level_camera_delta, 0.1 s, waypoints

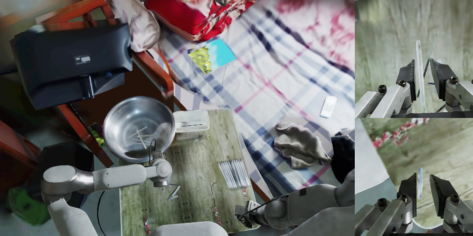R 280 1251 117, -22 97 6, 30 1 95, 19. L -74 1280 318, -2 98 18, 99 -1 14, 18. Camera 1336, 0 90 44, 100 0 0

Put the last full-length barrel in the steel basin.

R500500500500500500501 L498530507499499501501
